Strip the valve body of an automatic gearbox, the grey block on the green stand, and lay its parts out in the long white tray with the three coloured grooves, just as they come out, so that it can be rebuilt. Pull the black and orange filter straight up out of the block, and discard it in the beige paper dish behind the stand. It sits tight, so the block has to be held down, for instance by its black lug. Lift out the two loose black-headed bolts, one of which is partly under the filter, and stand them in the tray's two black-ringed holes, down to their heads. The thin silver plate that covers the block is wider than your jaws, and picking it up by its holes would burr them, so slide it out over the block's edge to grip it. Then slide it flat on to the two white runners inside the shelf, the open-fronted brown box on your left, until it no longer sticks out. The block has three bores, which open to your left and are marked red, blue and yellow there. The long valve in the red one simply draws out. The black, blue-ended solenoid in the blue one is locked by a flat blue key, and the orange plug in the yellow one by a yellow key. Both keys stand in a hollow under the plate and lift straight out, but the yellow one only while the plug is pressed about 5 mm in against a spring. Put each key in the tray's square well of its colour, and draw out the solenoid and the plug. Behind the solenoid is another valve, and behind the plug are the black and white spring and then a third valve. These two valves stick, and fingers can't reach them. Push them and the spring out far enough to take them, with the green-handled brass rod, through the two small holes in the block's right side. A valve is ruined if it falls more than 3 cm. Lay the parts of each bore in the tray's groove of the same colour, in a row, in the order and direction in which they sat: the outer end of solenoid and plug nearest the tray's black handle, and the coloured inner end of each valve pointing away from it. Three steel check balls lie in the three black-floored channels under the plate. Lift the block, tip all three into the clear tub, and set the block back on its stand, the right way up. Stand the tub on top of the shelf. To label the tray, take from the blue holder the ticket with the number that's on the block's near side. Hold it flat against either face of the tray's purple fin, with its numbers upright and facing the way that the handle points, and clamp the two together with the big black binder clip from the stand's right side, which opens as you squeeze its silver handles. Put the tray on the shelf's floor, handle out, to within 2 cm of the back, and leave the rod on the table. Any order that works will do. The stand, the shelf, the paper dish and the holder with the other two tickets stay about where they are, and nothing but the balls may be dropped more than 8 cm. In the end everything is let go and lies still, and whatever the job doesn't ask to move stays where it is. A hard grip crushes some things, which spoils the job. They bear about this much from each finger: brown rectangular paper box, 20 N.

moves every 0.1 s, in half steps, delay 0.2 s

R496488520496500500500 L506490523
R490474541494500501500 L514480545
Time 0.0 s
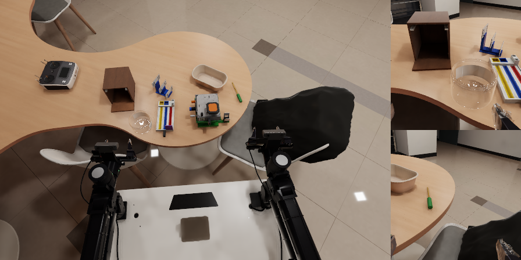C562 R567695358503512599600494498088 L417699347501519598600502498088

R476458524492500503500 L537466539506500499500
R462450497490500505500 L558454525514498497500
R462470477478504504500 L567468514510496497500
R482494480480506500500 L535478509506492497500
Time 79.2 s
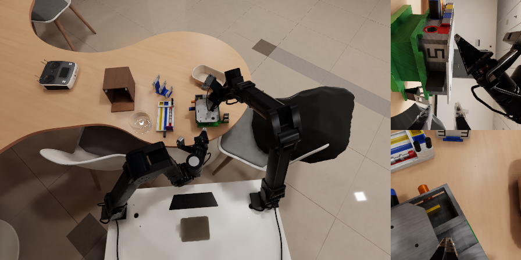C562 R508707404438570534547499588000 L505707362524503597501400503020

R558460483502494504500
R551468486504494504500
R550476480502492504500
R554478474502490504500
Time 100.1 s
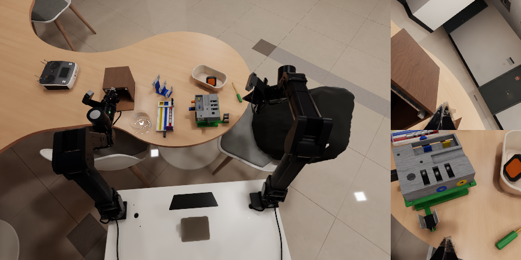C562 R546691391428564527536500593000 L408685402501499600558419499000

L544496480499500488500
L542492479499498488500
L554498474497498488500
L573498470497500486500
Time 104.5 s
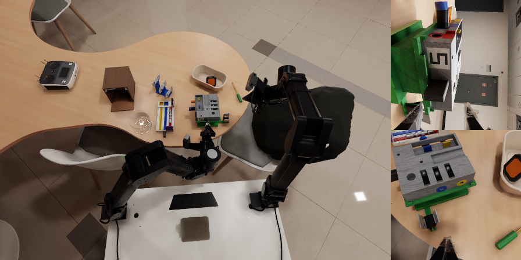C562 R546691391428564527536500593000 L509708366505513599502401513037

L506504497
hold
hold
hold
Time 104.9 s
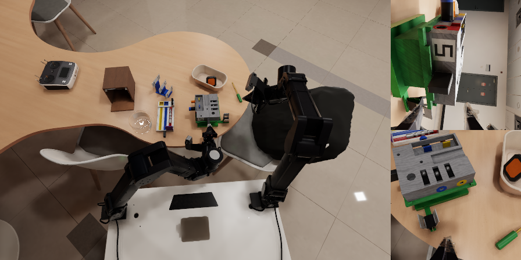C562 R546691391428564527536500593000 L510709366505513599500401513037

L497504512502494500500
L498510522502488500500
L497510530502488500500
L493508532502490500500
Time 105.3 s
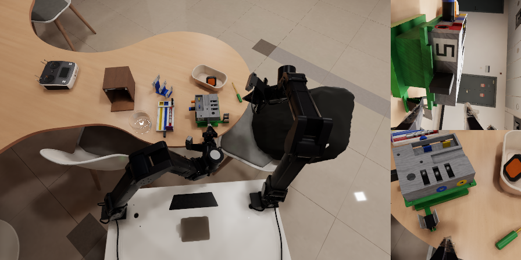C562 R546691391428564527536500593000 L511710367503513599500401513037

L494506524500494500500
L496502518
L498500518
L500502518
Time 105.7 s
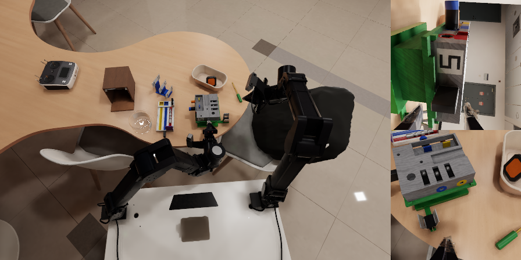C562 R546691391428564527536500593000 L510711372497512599499401512037

L501502510
L501502510
L503502514
L503502516
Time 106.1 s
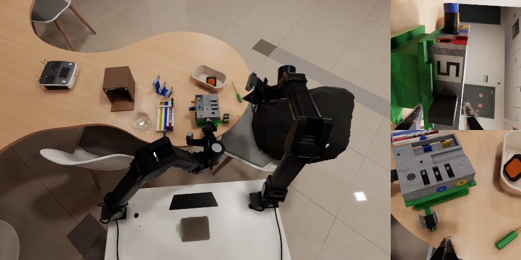C562 R546691391428564527536500593000 L509711374497512599498401512037

L501500512
L501500506
L504498502
L504498500
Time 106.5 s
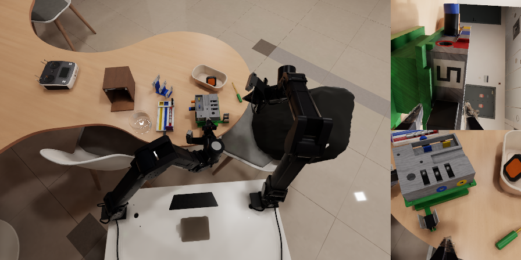C562 R546691391428564527536500593000 L509712376497513599499401513037

L502498500502502500464
L502498500502500500464
L500500500500500500477
L500500500500500500478
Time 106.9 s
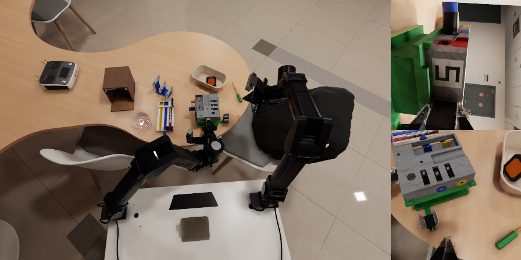C562 R546691391428564527536500593000 L510712376497512599499401512024

L500500500500500500478
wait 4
L500492500504500500490
L500484500506500501490
L500476500510500499490
L500470500512500499490
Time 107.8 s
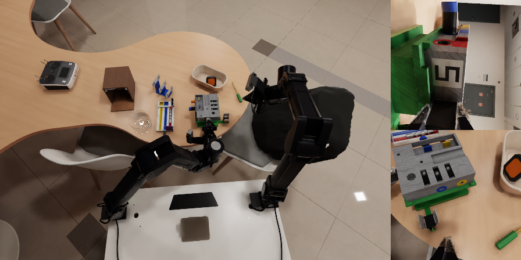C562 R546691391428564527536500593000 L510711376498511599500401511024

L500470500512498499490
L500470498512498499490
L498474498510498497490
L498476498507498493490
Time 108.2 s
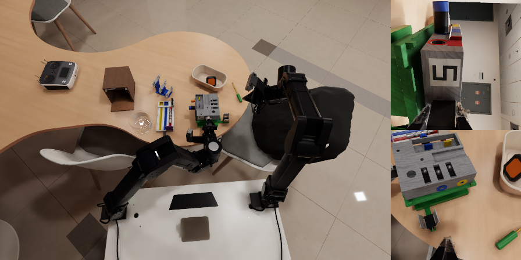C562 R546691391428564527536500593000 L510709376498506600503400506022

L498480500505498492490
L498482500505498492490
L500482500505498492490
L500480500505498490490
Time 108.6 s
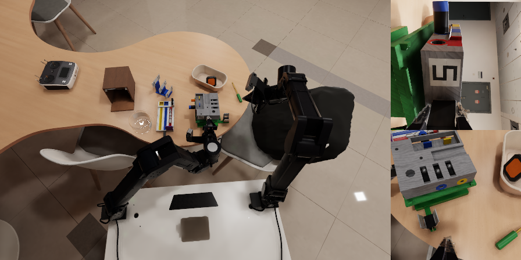C562 R546691391428564527536500593000 L510708376498505600503400505022

L500484500505498492490
L500488500
L502492500
L502496500
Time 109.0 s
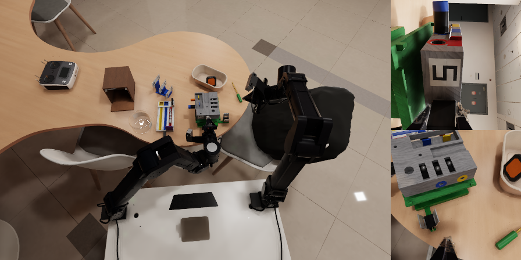C562 R546691391428564527536500593000 L509706376497503600500400503022

hold
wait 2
L478492498500504502490
L454484498500508504490
L436476499500508504490
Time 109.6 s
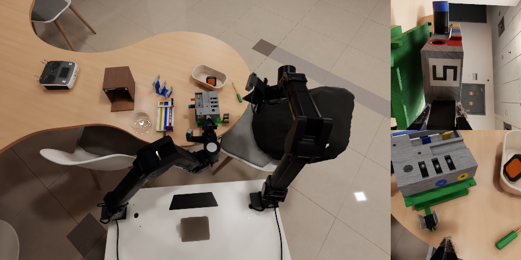C562 R546691391428564527536500593000 L509706376498503600500400503022

L428472502502508502490
L440478499502508502490
L442480497502512502490
L436480497502514504490
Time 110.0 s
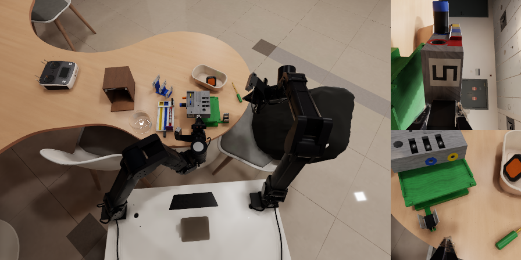C562 R546691391428564527536500593000 L494702375503503600504400503022

L444480497502512502490
L440482501502510502490
L434484498502510502490
L444486497502512502490
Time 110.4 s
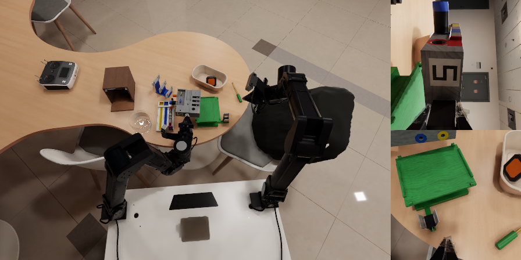C562 R546691391428564527536500593000 L484699375508504600506400503022

L440484497502510502490
L436486497502512504490
L442488497502512502490
L438492497502512504490
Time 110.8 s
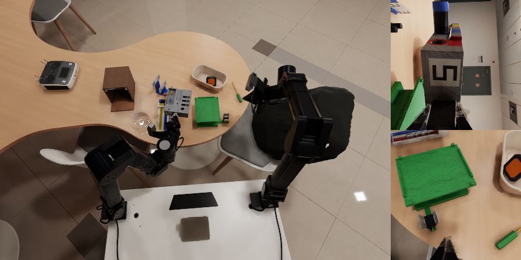C562 R546691391428564527536500593000 L471696374514504599508400503022

L436492495502514504490
L444492495502512504490
L442496497502512504490
L436498497502514504490
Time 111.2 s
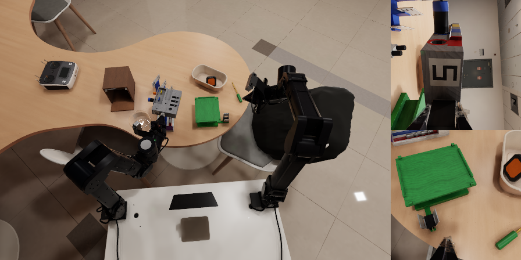C562 R546691391428564527536500593000 L456695374520505598511401502022

L442498495502512502490
L442496495502512502490
L438498495502514504490
L446498493504514504490
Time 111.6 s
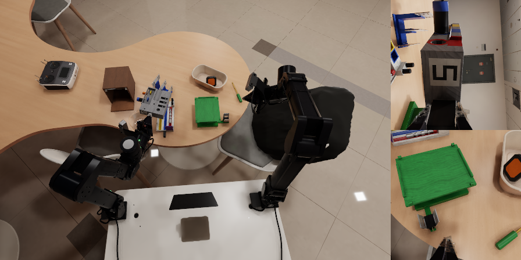C562 R546691391428564527536500593000 L445695373524506597513401503022

L444502493504514504490
L440502493504516504490
L446496495506514504490
L446498493506514504490
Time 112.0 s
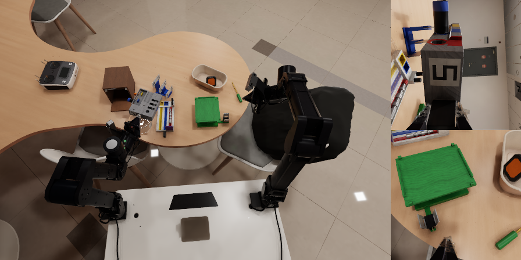C562 R546691391428564527536500593000 L432697372530507595515401503022

L442502493503516506490
L446502495505514506490
L454504496504512504490
L466506495504512504490
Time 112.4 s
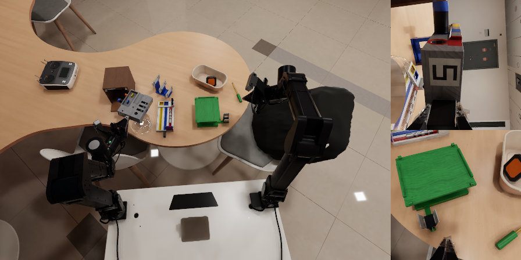C562 R546691391428564527536500593000 L418698372535507593518402501022

L472502496504512504490
L478502496504510504490
L482502496502508502490
L490504495502506500490
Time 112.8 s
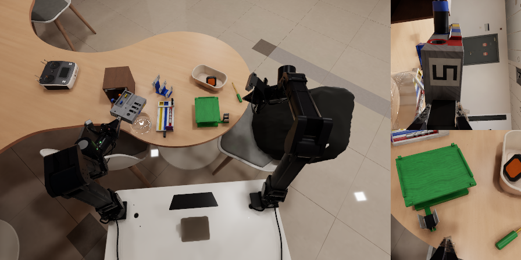C562 R546691391428564527536500593000 L413699372539507592519402499022

L492504495502506500490
L492504495500506500490
L488502497502506502490
L488504497
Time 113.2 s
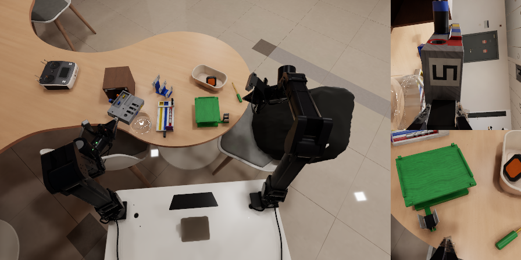C562 R546691391428564527536500593000 L410699371540507591519402498022

L488508497
L494504498
L500502496
L504502496
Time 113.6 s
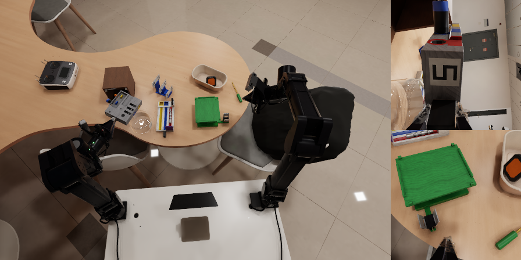C562 R546691391428564527536500593000 L407700371541507591520402498022

L504502496
L504502496
L504502496
L502502498
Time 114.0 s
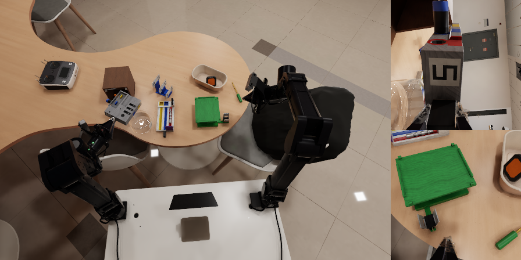C562 R546691391428564527536500593000 L408700371542506591520402498022

hold
hold
hold
hold
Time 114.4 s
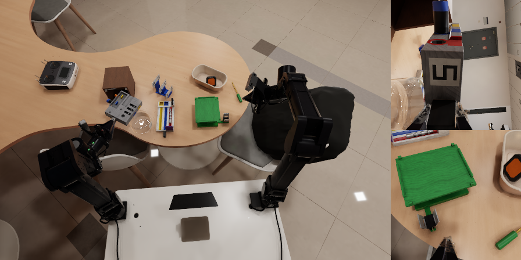C562 R546691391428564527536500593000 L408700371542506590521402497022

L500500500503502508490
L502498500507502515490
L502498500510502523490
L502498500512502527490
L502496500512502529490
L502496500512502529490
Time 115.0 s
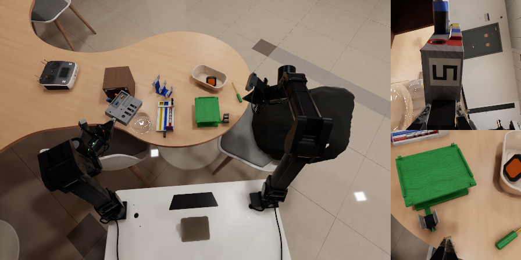C562 R546691391428564527536500593000 L408700371543506590532406491022

L504496500512502527490
L504496500512502527490
L504494500512500527490
L504494500512500525490
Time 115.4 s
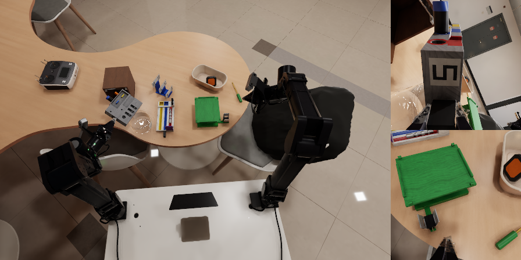C562 R546691391428564527536500593000 L408699371543507590547413484022

L504496500510500525490
L504496500510500525490
L504496500512500525490
L504498500512500525490
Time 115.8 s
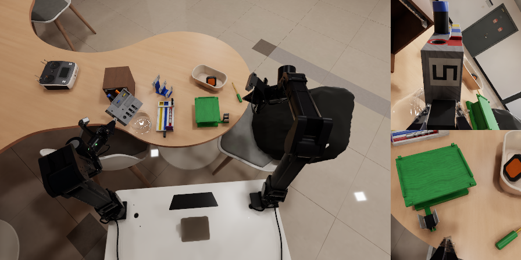C562 R546691391428564527536500593000 L409697371543507590560424477022

L504496500512500527490
L506494499512500527490
L506496499512500525490
L506500499510500525490
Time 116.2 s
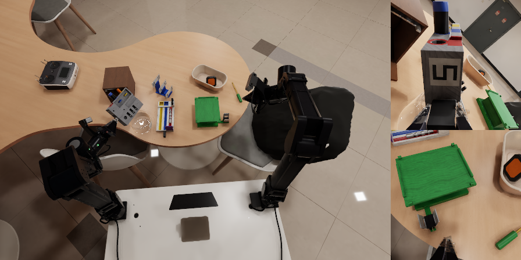C562 R546691391428564527536500593000 L410697370543507590571437470022

L506498499510498525490
L506498499510498525490
L506500499510500523490
L504502500510500523490
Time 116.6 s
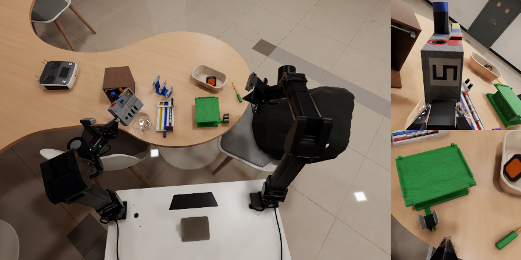C562 R546691391428564527536500593000 L412696369543507590581452465022

L504500500508500519490
L504498500507498517490
L502498500505498510490
hold
